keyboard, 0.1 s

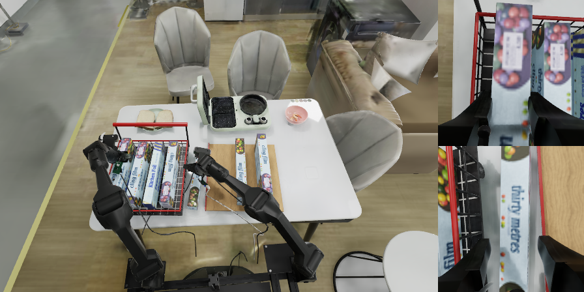R -109 974 528, -23 90 36, 96 26 -3, 55. L -464 897 552, 0 91 41, 100 1 -2, 37. Camera 1055, -1 82 57, 100 1 0

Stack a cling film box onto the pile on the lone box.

L> x14
